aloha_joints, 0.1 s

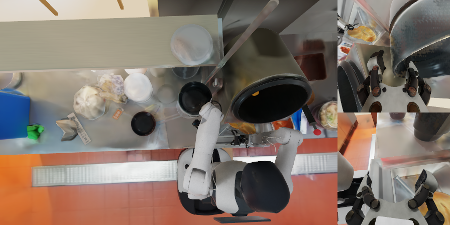R joints -162 76 90 -111 -7 11 -65, 262 -49 73, 12 94 -33, 99 -12 0, 121. L joints 101 80 -109 -85 112 23 64, 460 165 432, 18 -10 -98, 65 76 4, 54. Camera 367 400 1579, 7 0 -100, -3 -100 0
[1.761, 1.401, -1.896, -1.486, 1.956, 0.398, 1.111, 0.45, -2.825, 1.325, 1.572, -1.932, -0.114, 0.191, -1.132, 1.00]

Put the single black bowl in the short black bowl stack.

[1.752, 1.400, -1.901, -1.458, 1.936, 0.407, 1.158, 0.46, -2.825, 1.325, 1.572, -1.932, -0.114, 0.191, -1.132, 1.00]
